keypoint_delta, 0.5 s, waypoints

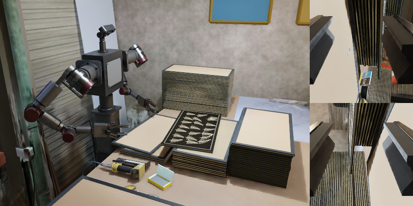R -191 779 1620, 97 11 21, -9 99 -7, 38. L 0 808 2077, 64 18 -75, 13 -98 -13, 38. Camera 932, 0 34 94, 100 0 0

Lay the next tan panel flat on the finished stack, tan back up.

R391551582504542493479546495 L391522463482538485472541506
